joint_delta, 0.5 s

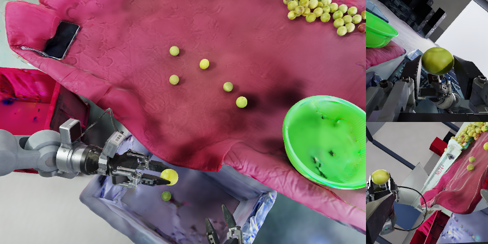R joints -112 70 35 118 65 -10 -49, 288 -107 449, 72 67 17, 49 -32 -81, 101. L joints -35 -17 110 -121 -106 -17 47, 310 21 559, 16 -98 10, -76 -6 65, 37. Camera 238 -53 1166, 31 14 -94, 37 -93 -1

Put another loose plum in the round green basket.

L504502497499696337414520
